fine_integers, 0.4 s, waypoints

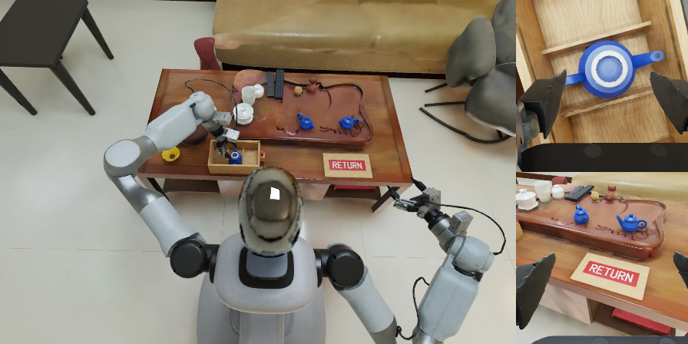R 295 -457 283, 88 36 -30, 37 -93 -2, 92. L 517 155 76, -9 -34 -94, -97 26 0, 69. Camera -157 22 1176, 47 1 -88, 4 -100 1
29470,-45718,28344,-23099,-4271,-16930,9220,51667,15508,7610,17350,-22564,3144,6934

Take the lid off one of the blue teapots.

29470,-45718,28344,-23098,-4271,-16930,9220,51396,14987,6018,17333,-22577,3099,6906
